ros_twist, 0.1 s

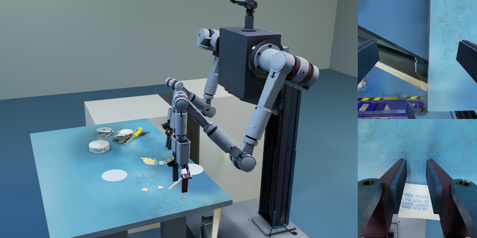R 316 -194 16, 17 0 -99, 2 -100 1, 21. L 478 408 127, 2 0 -100, 3 -100 0, 78. Camera 945 1676 883, -32 -88 -34, -94 34 0

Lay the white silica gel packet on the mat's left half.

right_twist: {linear: {x: 0.028, y: -0.002, z: 0.006}, angular: {x: 0.00, y: 0.00, z: 0.00}}
right_gripper: {position: 0.021}
left_twist: {linear: {x: 0.000, y: 0.000, z: 0.000}, angular: {x: 0.00, y: 0.00, z: 0.00}}
left_gripper: {position: 0.078}
